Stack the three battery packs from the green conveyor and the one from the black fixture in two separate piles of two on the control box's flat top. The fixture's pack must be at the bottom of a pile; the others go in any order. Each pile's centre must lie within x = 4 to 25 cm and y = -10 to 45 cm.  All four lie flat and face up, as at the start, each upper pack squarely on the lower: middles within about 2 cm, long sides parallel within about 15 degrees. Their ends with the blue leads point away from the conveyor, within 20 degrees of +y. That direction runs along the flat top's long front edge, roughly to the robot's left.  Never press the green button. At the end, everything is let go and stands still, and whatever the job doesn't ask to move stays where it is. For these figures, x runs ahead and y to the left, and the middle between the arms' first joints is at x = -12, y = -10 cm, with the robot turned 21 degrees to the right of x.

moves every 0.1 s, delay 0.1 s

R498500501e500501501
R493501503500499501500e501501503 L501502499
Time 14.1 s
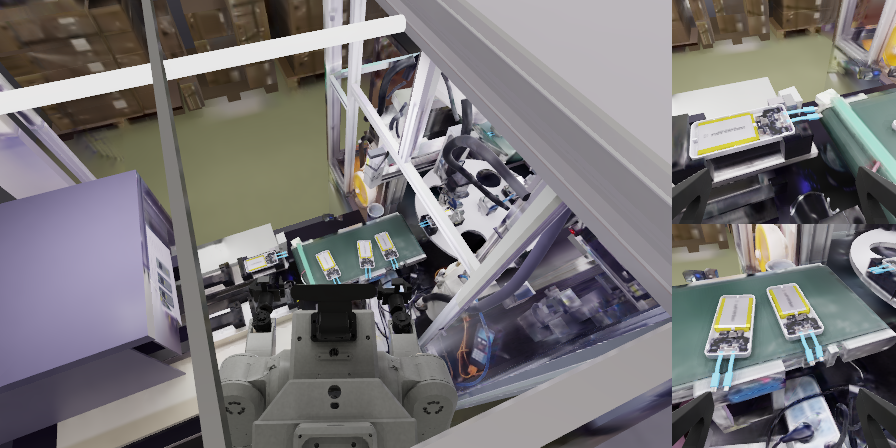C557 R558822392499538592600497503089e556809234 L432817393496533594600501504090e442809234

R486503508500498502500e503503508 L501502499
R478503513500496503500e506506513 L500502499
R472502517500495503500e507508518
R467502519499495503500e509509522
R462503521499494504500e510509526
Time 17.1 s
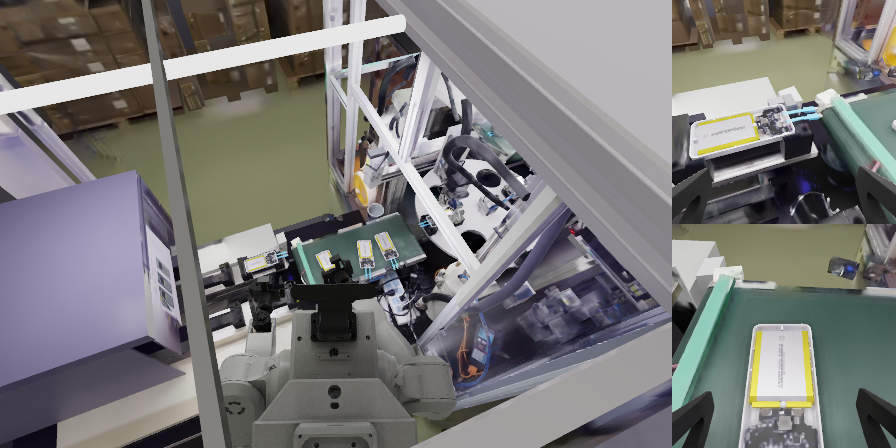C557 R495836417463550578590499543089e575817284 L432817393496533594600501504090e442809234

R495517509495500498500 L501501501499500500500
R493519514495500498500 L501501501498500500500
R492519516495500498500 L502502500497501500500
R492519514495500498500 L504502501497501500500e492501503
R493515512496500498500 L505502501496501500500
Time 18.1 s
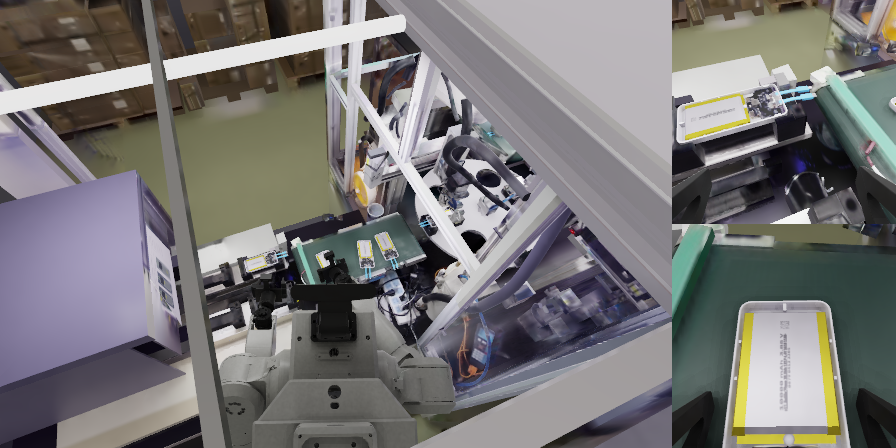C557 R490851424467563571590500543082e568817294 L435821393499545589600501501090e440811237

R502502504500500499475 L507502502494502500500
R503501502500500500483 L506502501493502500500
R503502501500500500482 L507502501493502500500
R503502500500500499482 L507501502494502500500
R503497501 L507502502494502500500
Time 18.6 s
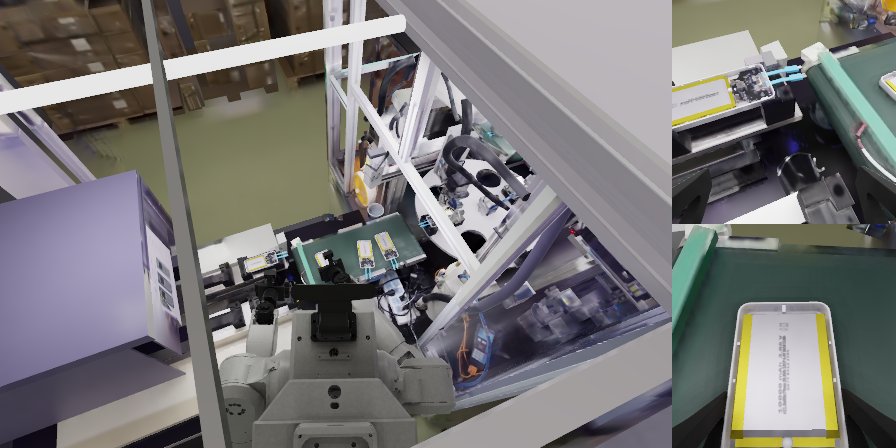C557 R490851425467563570590500543068e568817296 L438824393501556583600501498090e438812241

R502492501 L507503502494502500500
R501481502500502500490e503499504 L506503502495502500500
R500475503500504500490e501499505 L505502502496501500500e491502509
R499471506502503501490 L504502501496501501500e490502507
R496477511503508501490 L502503501496501501500
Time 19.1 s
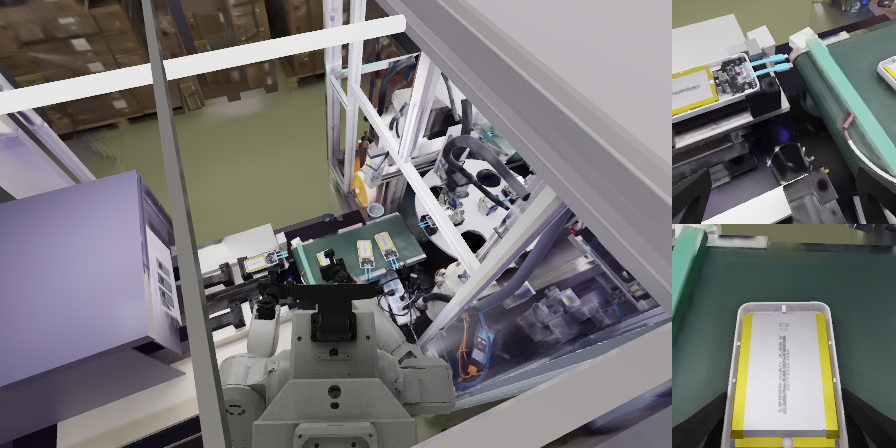C557 R492848425471565570592499540068e568816297 L441824394504562578600500495090e436814246

R495485513502514501490 L502504501496501501500
R491491508501510502490 L502503500497501500500
R486494505500508503490 L501503500497501501500e459496507
R493497507501509502490e480500503 L498503500497501502500
R499497510501511501490e481500504 L497502501498501502500
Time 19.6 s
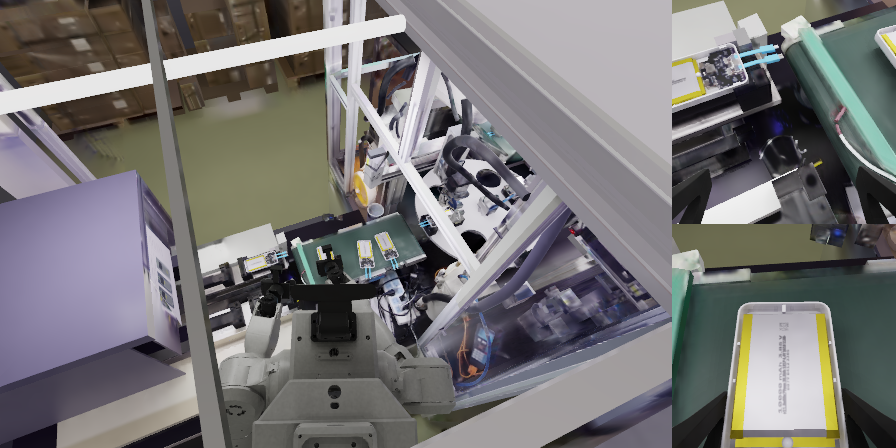C557 R491844429484564575597498523068e557818296 L443825394505566575600499494090e427813249

R495494507501506502490 L498502501
R496492508502507501490 L501504500e486498504
R494492510502508501490 L502504499498501500500e480497506
R495493508501507501490e486499506 L499502500
R494493506501504502490e492499506 L496500502
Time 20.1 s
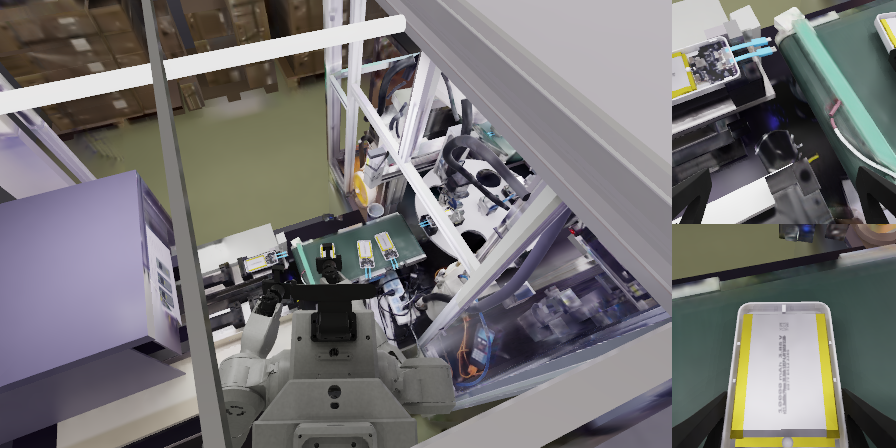C557 R492845432495565576600498509068e550818297 L444826394507568573600499492090e417812251

R497491507502504501490 L499502501499500501500e486497506
R499493505502503500490 L501502500e485497506
R498494504
R496493503 L496499501
R497493503 L502501499
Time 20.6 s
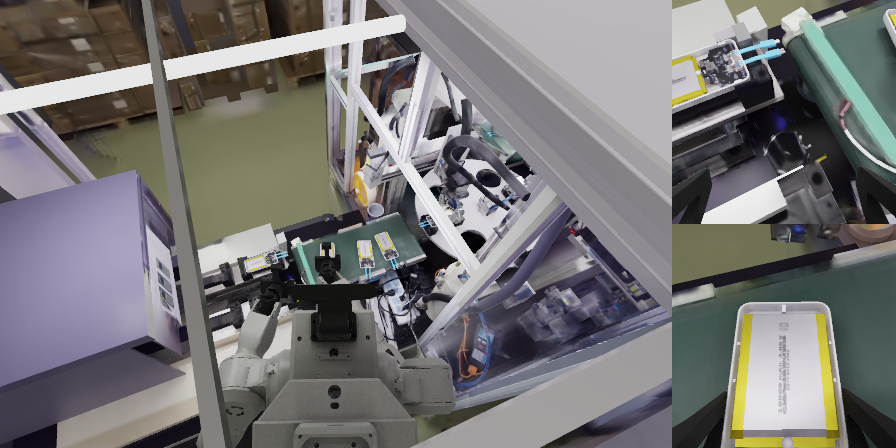C557 R491845433498565576600498504068e547817298 L442826395505568573600501493090e413811252

R497493503 L503502499
R498494502
R499495502
R500497502
hold
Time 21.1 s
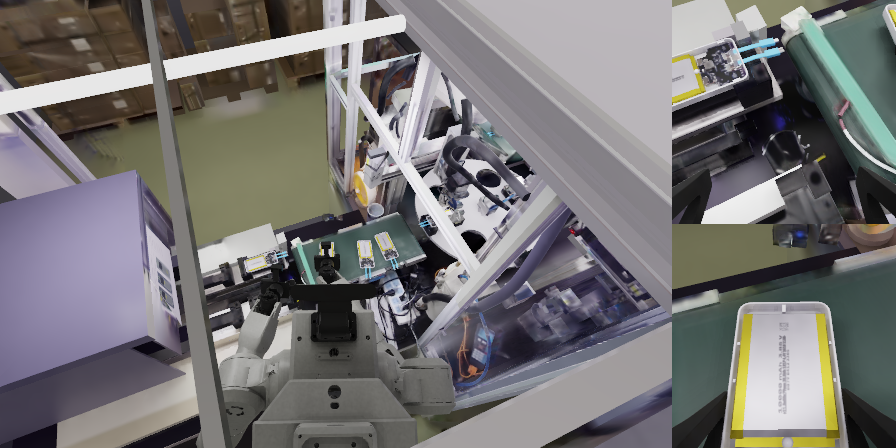C557 R491844433498564577600498504068e547817298 L443826394505569572600500493090e412811253

hold
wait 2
R500506499
R500511499
R501516498
R501518496 Le480494506
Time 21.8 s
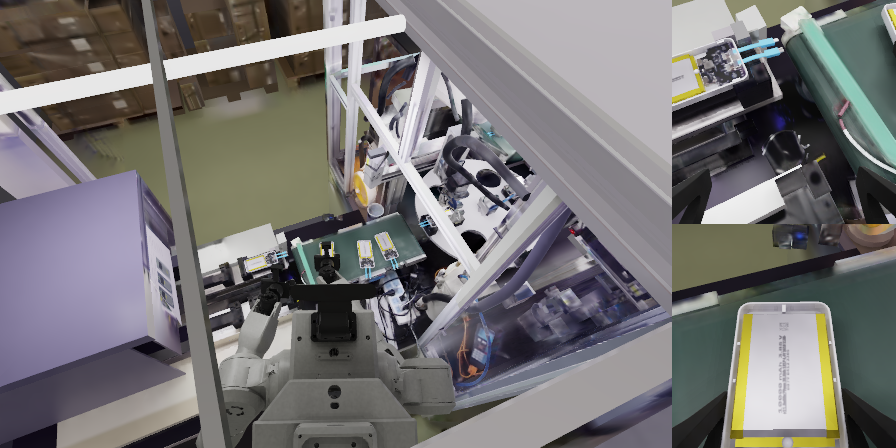C557 R491845434498563577600499504068e547817298 L443826394505569572600500493090e412811253

R501516496 Le474493507
R500514496 L498499500
R501510497 L496498501
R501507498 L503501499e479493507
R501506498500500499523 L505502498e472490509
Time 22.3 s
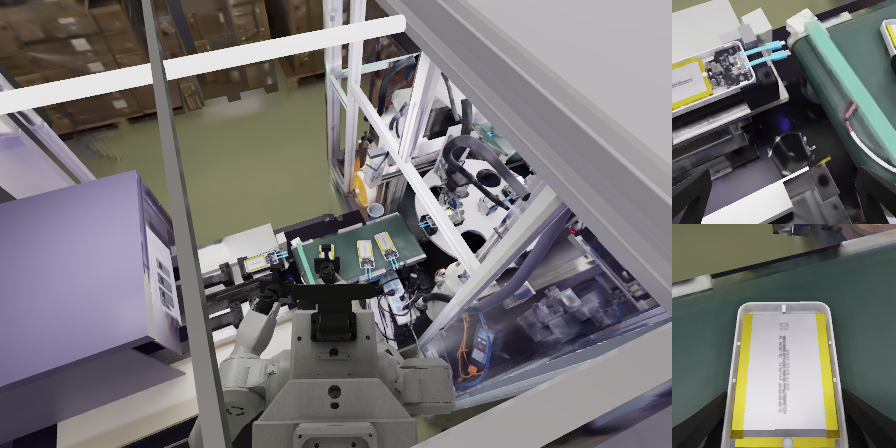C557 R490850433498563577600499504068e547817297 L443826395505569573600500493090e406809254

R501505498500499500523 L497499500
R500504498499499500518 L492497502
R501506497 L503500499e489496505
R501500496 L511503501e487496509
R501494495 L509502505501499500500
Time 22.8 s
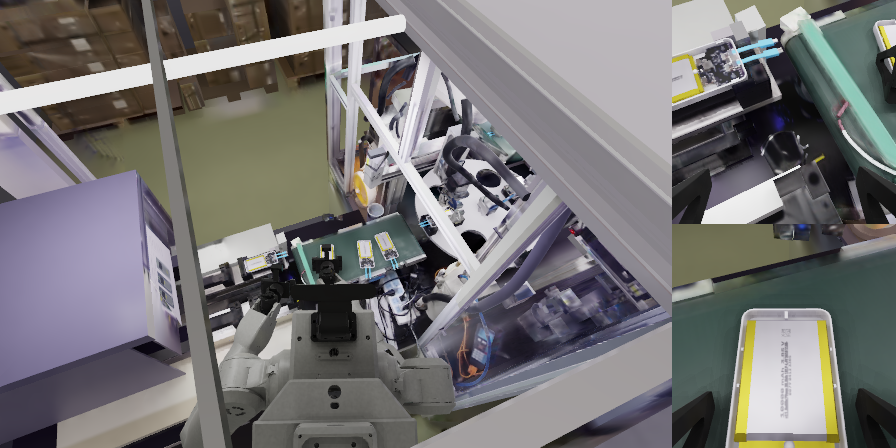C557 R490849434497562578600500504089e547817297 L444827394506569572600499492090e400807257

R506481497 L512501512503498500500
R511473498499501500500 L517503513503498500500e497502519
R511478499 L517504509e491499519
R516487501500502499500 L514502512502499500500
R521492501499502499500 L510502516504496502500
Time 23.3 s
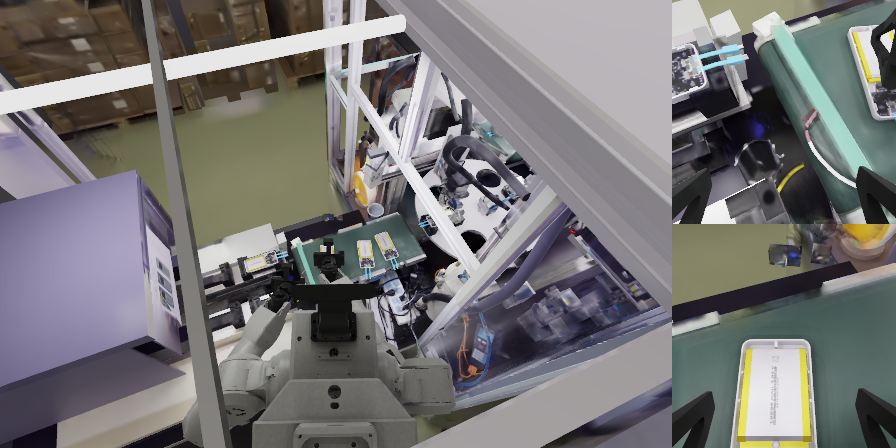C557 R493837435497561579600500503089e548817298 L452828398506566574600499493090e400808263

R527496503499503500500 L522506515503497499500
R532497506499504500500 L528506514503498498500e514508517
R530499506499503499500 L523505515503498499500e513507518
R528499505499502499500 L520504517503498500500
R528499505499503500500 L519503517504497500500
